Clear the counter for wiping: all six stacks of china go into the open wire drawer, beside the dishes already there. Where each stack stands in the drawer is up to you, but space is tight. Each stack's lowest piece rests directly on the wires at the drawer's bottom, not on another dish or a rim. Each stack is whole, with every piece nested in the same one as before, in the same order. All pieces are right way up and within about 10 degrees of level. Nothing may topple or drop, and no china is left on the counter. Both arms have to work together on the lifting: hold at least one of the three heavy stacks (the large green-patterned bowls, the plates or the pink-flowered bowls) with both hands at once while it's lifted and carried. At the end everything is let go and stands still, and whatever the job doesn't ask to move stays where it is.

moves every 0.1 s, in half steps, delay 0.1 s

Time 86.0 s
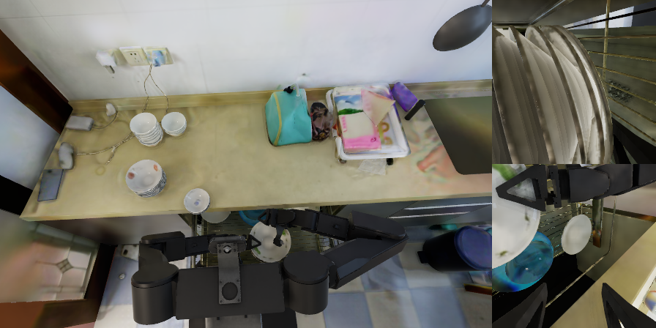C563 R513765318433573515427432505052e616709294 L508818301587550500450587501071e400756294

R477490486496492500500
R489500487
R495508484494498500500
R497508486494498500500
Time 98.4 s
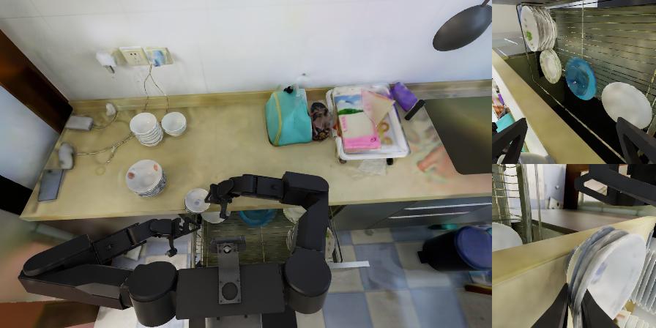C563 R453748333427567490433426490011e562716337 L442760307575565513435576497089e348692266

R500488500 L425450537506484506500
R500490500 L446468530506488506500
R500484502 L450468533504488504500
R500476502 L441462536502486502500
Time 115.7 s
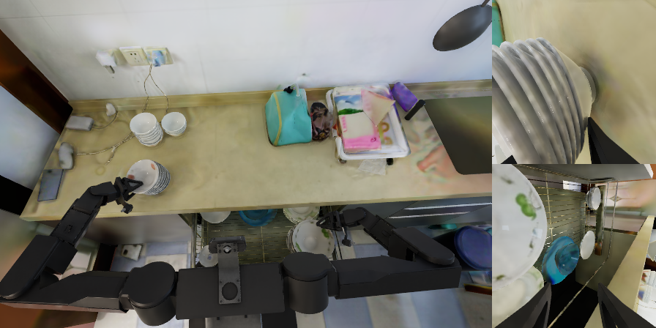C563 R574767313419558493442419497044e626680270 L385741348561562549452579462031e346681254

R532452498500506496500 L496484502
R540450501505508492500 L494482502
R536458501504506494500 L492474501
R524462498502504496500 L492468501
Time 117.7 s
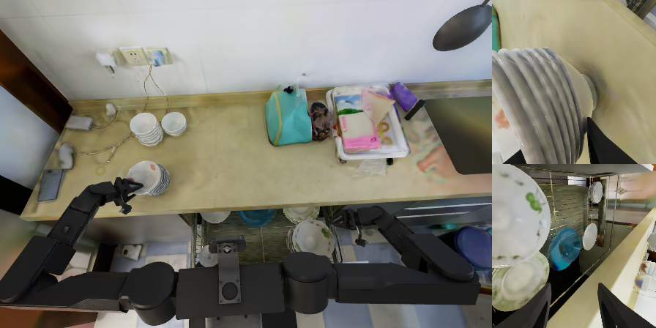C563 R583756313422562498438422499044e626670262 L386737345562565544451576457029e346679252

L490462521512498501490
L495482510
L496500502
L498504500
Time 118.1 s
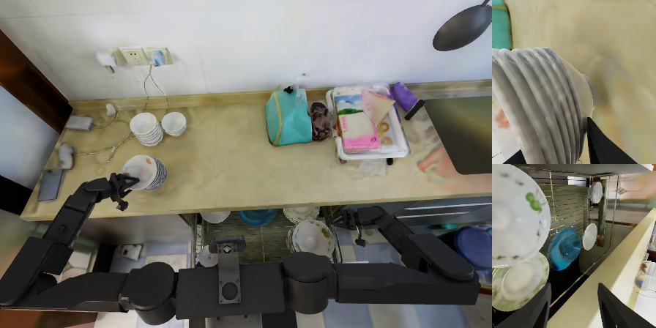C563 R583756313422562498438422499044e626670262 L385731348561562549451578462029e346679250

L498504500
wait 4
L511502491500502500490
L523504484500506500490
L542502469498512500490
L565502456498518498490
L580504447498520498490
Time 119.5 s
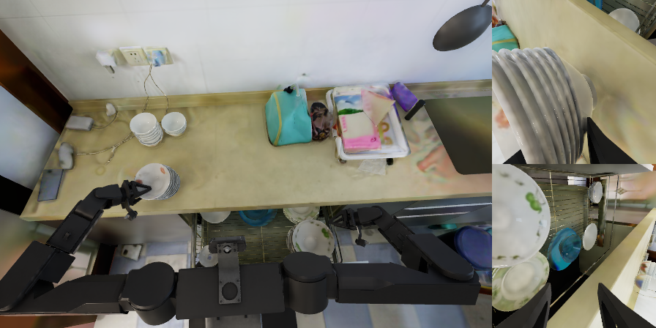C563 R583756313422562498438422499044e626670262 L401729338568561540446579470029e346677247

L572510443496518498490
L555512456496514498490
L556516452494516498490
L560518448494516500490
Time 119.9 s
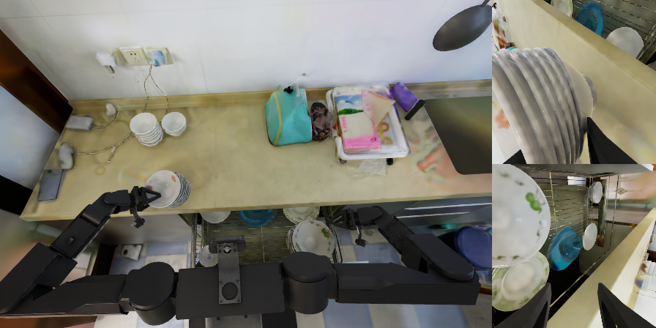C563 R583756313422562498438422499044e626670262 L411729331572561534444579476029e346677246

L570520439496520500490
L558518446494518498490
L560524444494518496490
L562530446494516498490
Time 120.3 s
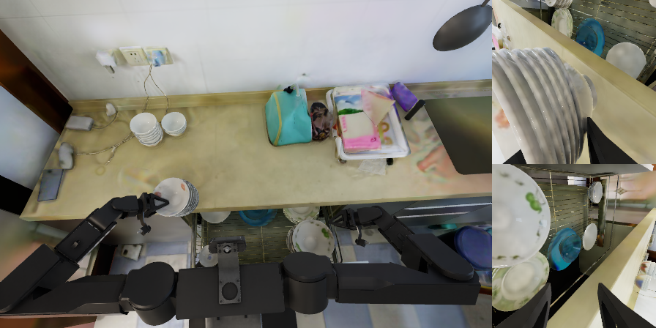C563 R583756313422562498438422499044e626670262 L420729324574561528442579481029e346677247

L573534437494520498490
L562528444492518497490
L568530443492520495490
L568536445494520496490
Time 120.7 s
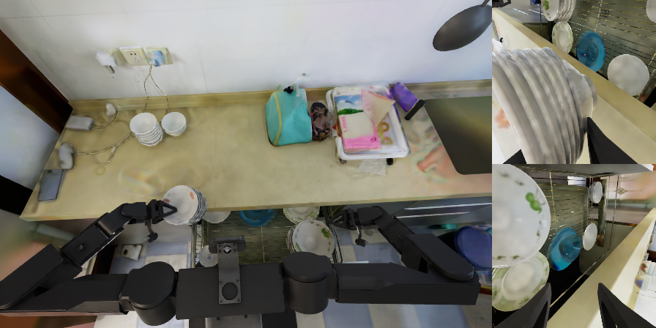C563 R583756313422562498438422499044e626670262 L428732318575561524440579486029e346678249

L575546435492520495490
L562534440488518495490
L566534441490520495490
L570542445494518496490
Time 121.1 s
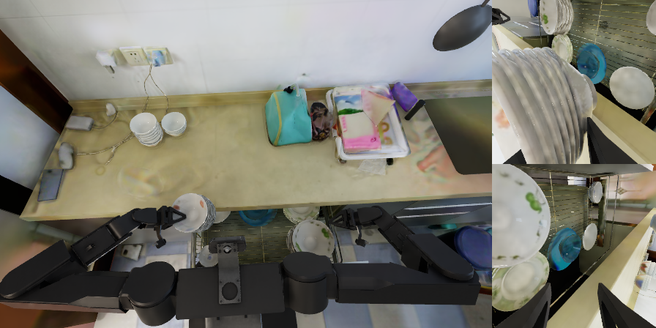C563 R583756313422562498438422499044e626670262 L436738313576562518439579490029e346682255

L579554437490518493490
L565540434488518493490
L567538437490518493490
L570542447494516496490
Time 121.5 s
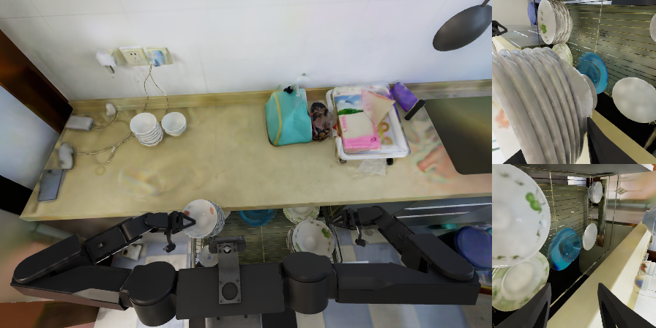C563 R583756313422562498438422499044e626670262 L443745310577562515439578492029e347687262

L580558443490518495490
L562540438488518493490
L558540446488514493490
L559546458494510496490
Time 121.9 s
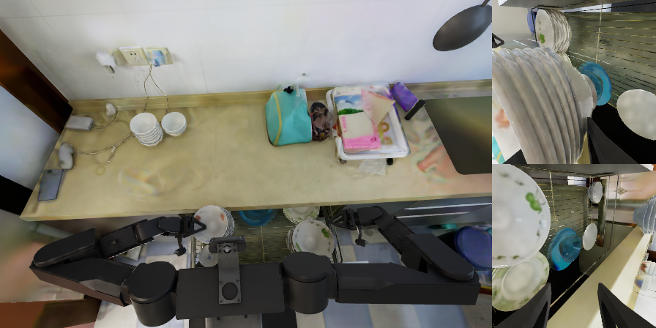C563 R583756313422562498438422499044e626670262 L453753307578562510438578496029e349695272

L575560457492512493490
L562538452490512493490
L558534452492512493490
L563538454494510494490
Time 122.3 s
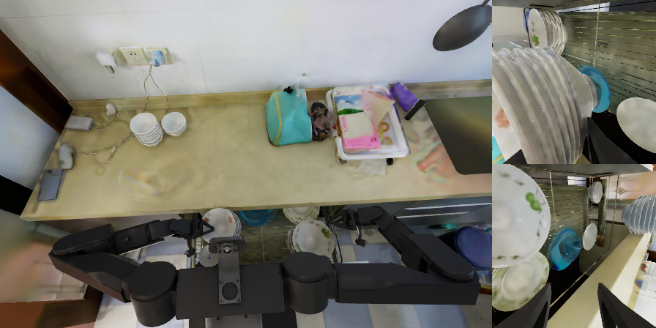C563 R583756313422562498438422499044e626670262 L460763307577563510437577496029e355706282

L582554452493512491490
L566534450493512491490
L562528450493512491490
L567532455495510492490
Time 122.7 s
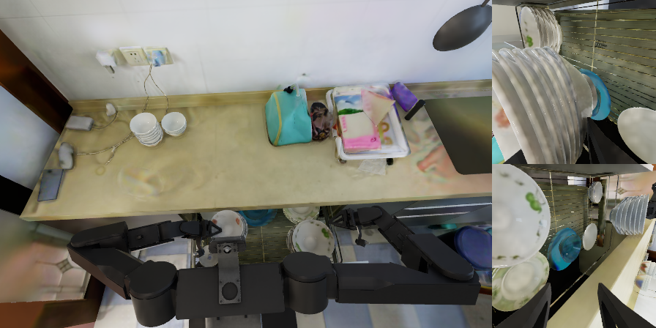C563 R583756313422562498438422499044e626670262 L467772308576564510436577496029e360715288

L587546454493510491490
L572526445491512491490
L568522449493512489490
L573524455497510490490e547564511
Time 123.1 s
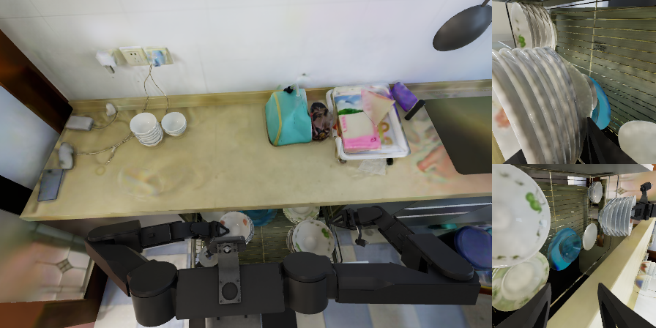C563 R583756313422562498438422499044e626670262 L474781309576565510435576494029e368724293

L591538456495508490490
L578516447493510487490
L578508451495510488490
L583512458499508488490
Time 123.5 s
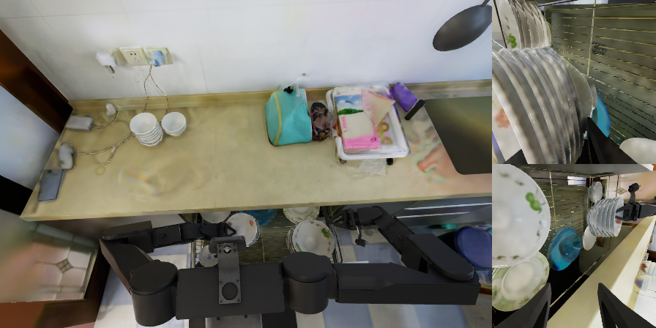C563 R583756313422562498438422499044e626670262 L481791310575566511435575492029e374732295

L599528457497506488490
L584510444493510487490
L582506440495510488490
L590510446497508488490
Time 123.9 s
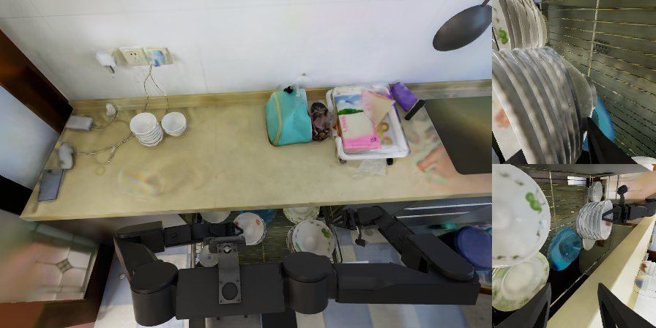C563 R583756313422562498438422499044e626670262 L489799313574566514434575491029e383740298

L606522449497506488490
L588504440495510486490
L587500436495510486490
L594506440497508486490
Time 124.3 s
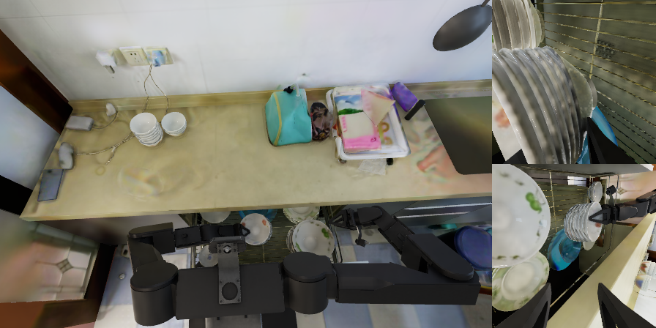C563 R583756313422562498438422499044e626670262 L497807314573567516434574489029e392747299

L594504440497508486490
L587500434495512486490
L579500433497512484490
L574510439497512486490
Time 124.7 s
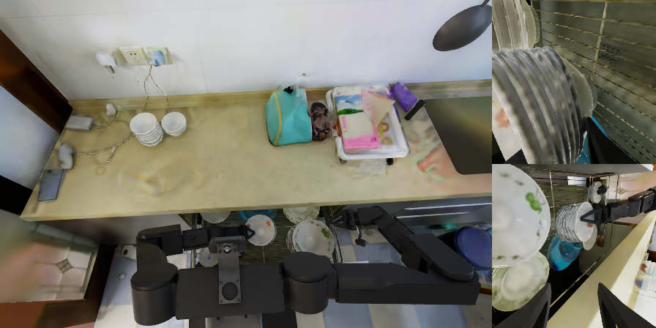C563 R583756313422562498438422499044e626670262 L503814314572567518434574487029e398752298

L569512437497512488490
L561500436497512488490
L554502440495512490490
L548504445497512490490
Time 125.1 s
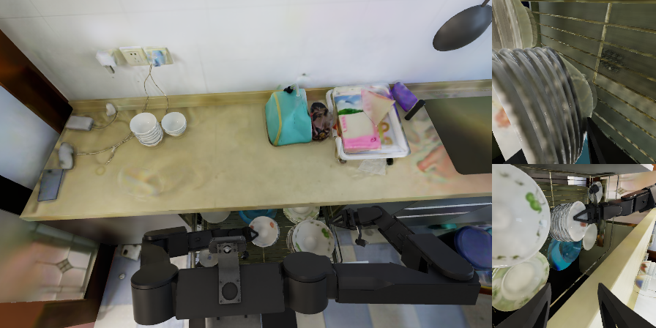C563 R583756313422562498438422499044e626670262 L508819313574565517436576488029e403755297

L548506447499510492490
L542510445496508496490
L536510444496508496490
L532516442494508498490
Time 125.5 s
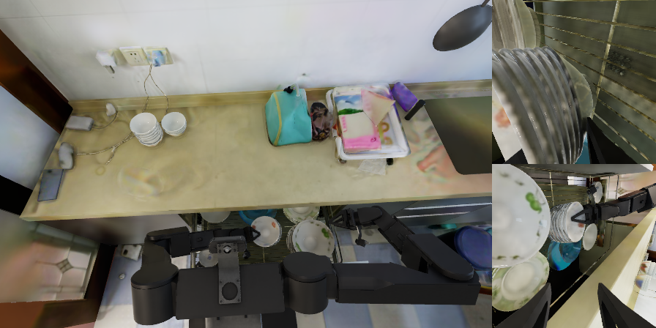C563 R583756313422562498438422499044e626670262 L510820314576562518439578489029e405756297

L528520442494508500490
L528524440494510500490
L524526440494510500490
L520526437494508502490
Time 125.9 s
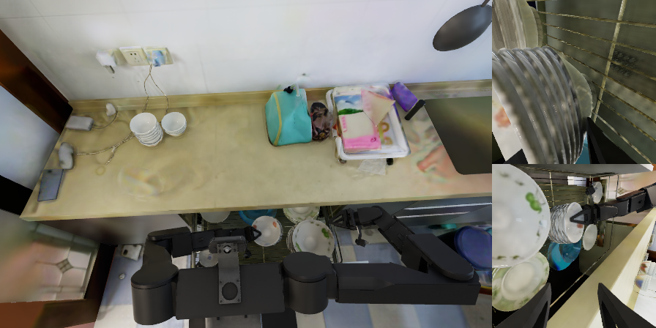C563 R583756313422562498438422499044e626670262 L512820314578561518440579490029e406756297

L518524437494508504490
L519524435494508504490
L519524435494508504490
L519524435492508503490
L519524435492508503490
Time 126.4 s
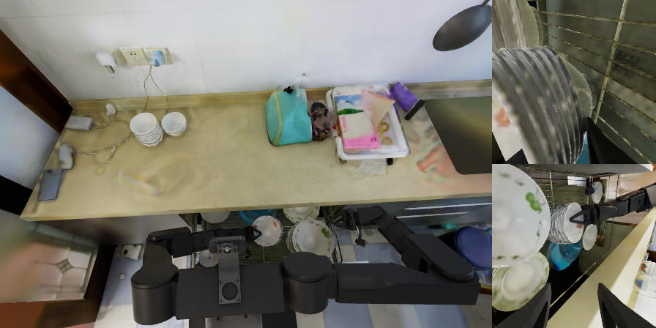C563 R583756313422562498438422499044e626670262 L512820315578560518440580490029e406756297

L514520443492508503490
L509516451494508502490
L505514456494506502490
L503514460494506502490
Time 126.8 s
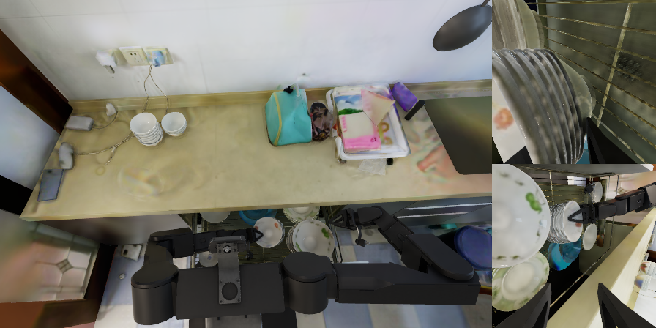C563 R583756313422562498438422499044e626670262 L514821313578560518440580491029e408757297

L505512464494504502490
L502512468494504502490
L502510472
L499508480
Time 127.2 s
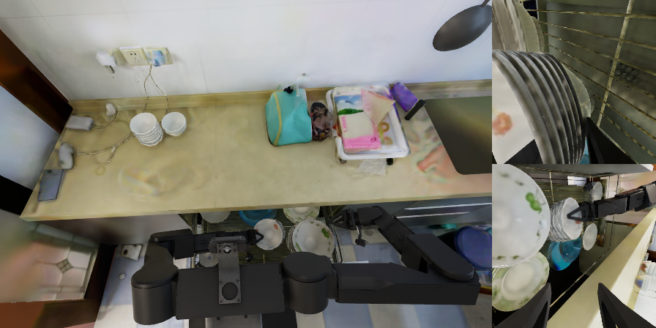C563 R583756313422562498438422499044e626670262 L514821311578560517440580491028e408758296

L499508484
L499508484
L499506488
L497506490
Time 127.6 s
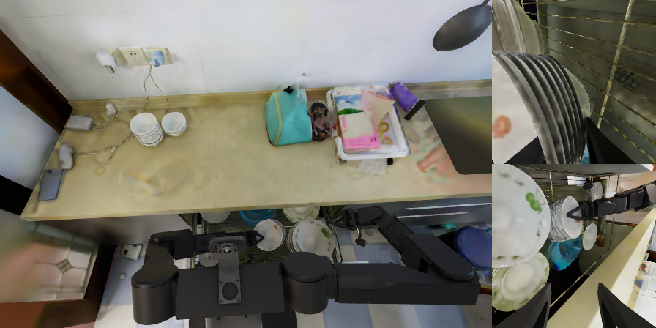C563 R583756313422562498438422499044e626670262 L515821310578560516440580491028e408758296

L496506494
L496506494
L496506494
L496506496
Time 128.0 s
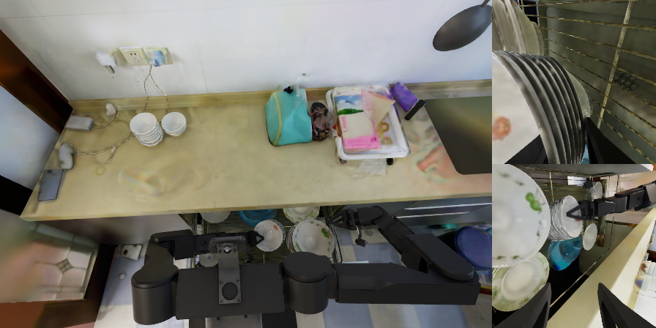C563 R583756313422562498438422499044e626670262 L515821309578561515440580491028e408758296

L496504498
L496504500
L496504500
L496504502
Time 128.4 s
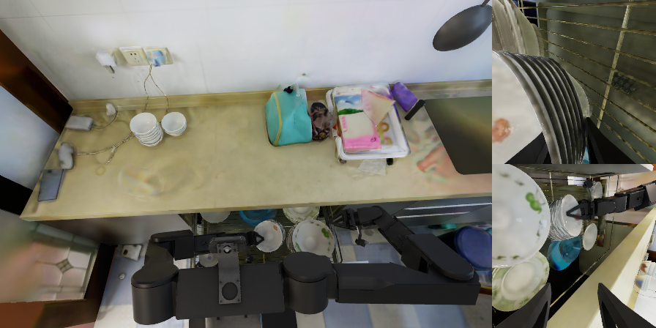C563 R583756313422562498438422499044e626670262 L515822308578561515440579490028e408758296

L496504502
L498502502
hold
L498502502500500500540
L498500502500500500540
L500498504502498500540
L500490524504496498529
